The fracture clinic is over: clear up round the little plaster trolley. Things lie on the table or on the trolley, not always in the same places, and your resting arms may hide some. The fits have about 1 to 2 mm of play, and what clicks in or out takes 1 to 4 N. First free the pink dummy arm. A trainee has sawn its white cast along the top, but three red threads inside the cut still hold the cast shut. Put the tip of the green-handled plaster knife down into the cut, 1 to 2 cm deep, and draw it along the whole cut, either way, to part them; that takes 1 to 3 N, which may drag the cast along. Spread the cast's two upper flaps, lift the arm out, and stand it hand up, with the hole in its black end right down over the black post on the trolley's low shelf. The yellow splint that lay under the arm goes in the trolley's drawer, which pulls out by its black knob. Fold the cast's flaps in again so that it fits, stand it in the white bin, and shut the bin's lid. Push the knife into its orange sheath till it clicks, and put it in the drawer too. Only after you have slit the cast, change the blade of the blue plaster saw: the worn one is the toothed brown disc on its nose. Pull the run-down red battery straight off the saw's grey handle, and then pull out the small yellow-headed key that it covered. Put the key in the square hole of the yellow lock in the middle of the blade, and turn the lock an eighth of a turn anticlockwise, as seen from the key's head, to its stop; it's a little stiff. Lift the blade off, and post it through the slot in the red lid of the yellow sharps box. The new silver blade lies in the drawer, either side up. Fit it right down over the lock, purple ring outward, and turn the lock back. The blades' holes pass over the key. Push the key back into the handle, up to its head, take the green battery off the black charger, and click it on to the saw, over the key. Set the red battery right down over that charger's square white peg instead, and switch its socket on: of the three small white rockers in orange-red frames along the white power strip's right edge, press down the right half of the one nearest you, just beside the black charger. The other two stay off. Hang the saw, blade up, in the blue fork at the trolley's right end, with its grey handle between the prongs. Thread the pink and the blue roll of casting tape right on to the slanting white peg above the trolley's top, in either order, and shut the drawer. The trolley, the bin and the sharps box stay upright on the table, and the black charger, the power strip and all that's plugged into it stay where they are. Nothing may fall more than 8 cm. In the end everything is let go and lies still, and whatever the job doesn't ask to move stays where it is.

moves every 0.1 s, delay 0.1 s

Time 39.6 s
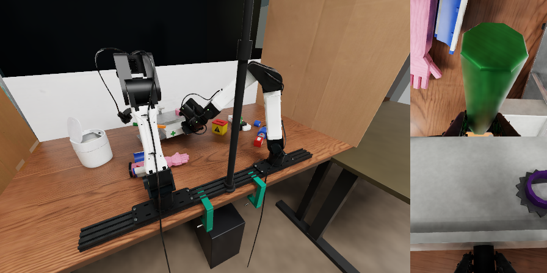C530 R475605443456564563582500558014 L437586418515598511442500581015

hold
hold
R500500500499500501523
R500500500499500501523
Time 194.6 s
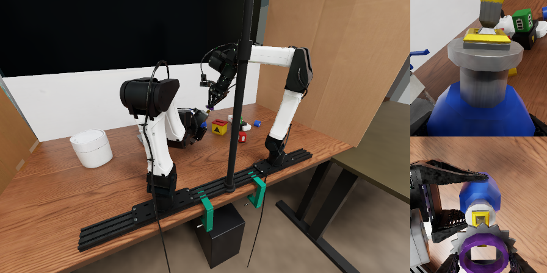C530 R507568433456590499539520590034 L497592435539521590581540456054

R500506499
R501504500
R501502501
R501502501
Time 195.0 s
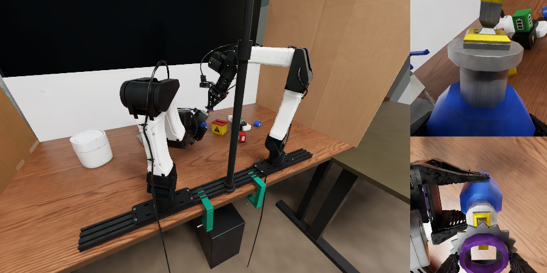C530 R507569433457590499539520590034 L497592435539521590581540456054

R501502501
R501502501
R501502501
R501502501
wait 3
R500502501
R499503500
R498504500
R498504499
R498504499
R498503499
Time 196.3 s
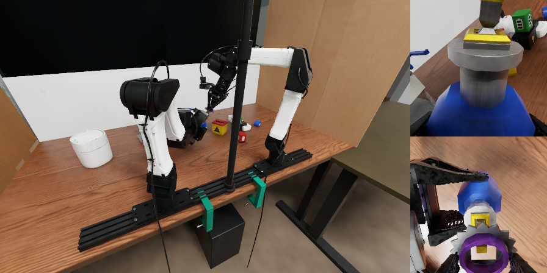C530 R507570433457590499539519590034 L497592435539521590581540456054

R498503500
R497503500
R495507500
R492511499499500501490
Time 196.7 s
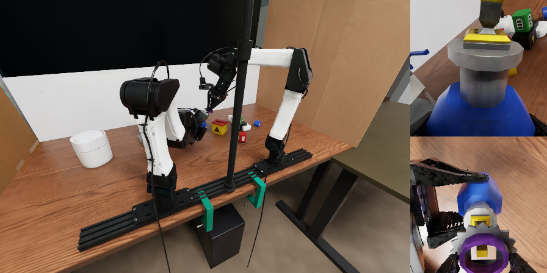C530 R506571433457590500539519590034 L497592435539521590581540456054

R491515499
R491516498499501500490
R493511498
R497508499
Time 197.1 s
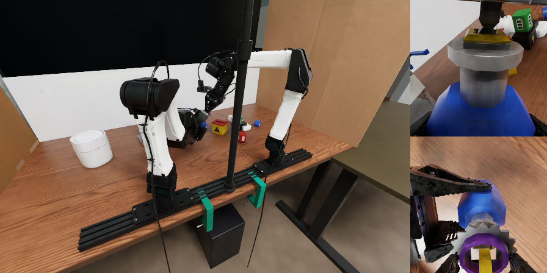C530 R504575433455589500538519590034 L497592435539521590581540456054

R498505501
R499504501
R499505500
R499505500
R499504500
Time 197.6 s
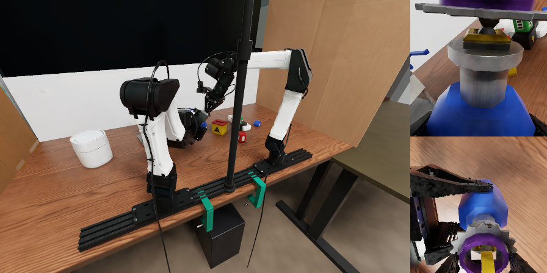C530 R503575433455589500539519590034 L497592435539521590581540456054

R499503500
hold
hold
hold
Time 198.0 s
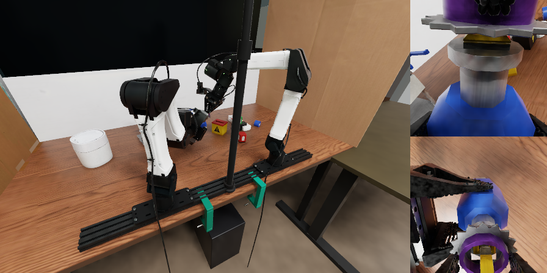C530 R503576433456590500539520590034 L497592435539521590581540456054

R499501500
R499503500
R499504500
R499504500
R499504500
R499504500
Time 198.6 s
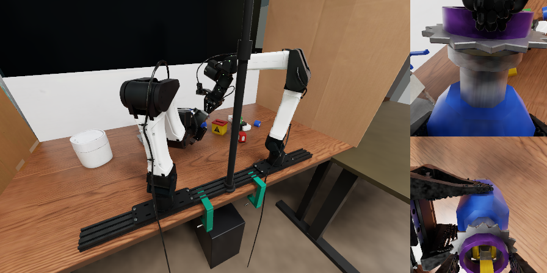C530 R502577433456590500539520590034 L497592435539521590581540456054

R499503500
R498503500
R499502500
hold
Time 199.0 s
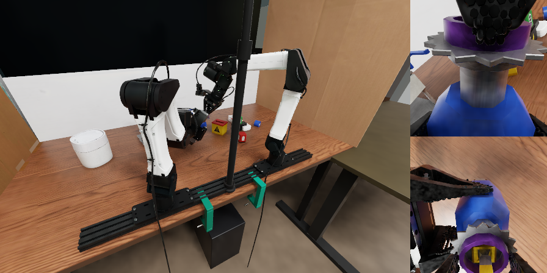C530 R502578433456590500539520590034 L497592435538521590581540456054

hold
hold
R500501500499500500514
R500501500499500500509
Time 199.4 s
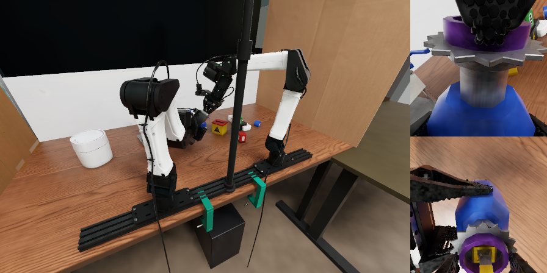C530 R502578433456590500539520590036 L497592435538522590581540456054

R500501500499500500505
hold
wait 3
R505490501499498501500
R511481503499496502500
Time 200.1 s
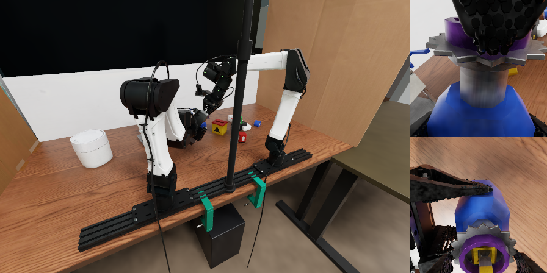C530 R502579433456590499539520590043 L497592435538522590581540456054

R509481504500497503500
R501480507503497505500
R499484503503497504500
R499484503503498504500
